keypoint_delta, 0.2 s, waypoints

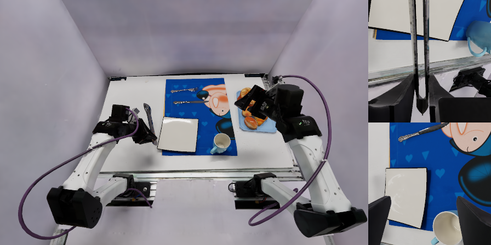R 241 557 411, -30 50 81, 84 54 -1, 74. L -161 693 332, 51 78 36, 74 -61 29, 14. Camera 863, -2 86 51, 100 2 0

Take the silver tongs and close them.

R480519515495450503458480509 L529490521530462504558452516
